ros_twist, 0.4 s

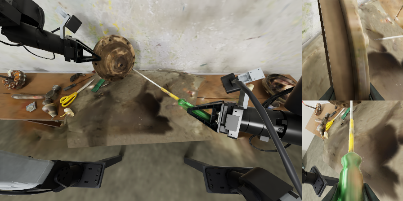R 204 -115 218, 38 81 -46, 47 -59 -65, 27. L 425 240 235, 31 -74 -60, -80 -54 25, 28. Camera 107 4 451, 47 3 -88, 3 -100 -2

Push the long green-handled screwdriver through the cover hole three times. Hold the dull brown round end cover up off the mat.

right_twist: {linear: {x: 0.001, y: 0.000, z: -0.002}, angular: {x: 0.00, y: 0.00, z: 0.00}}
right_gripper: {position: 0.000}
left_twist: {linear: {x: -0.001, y: 0.000, z: -0.002}, angular: {x: -0.01, y: 0.01, z: 0.01}}
left_gripper: {position: 0.000}
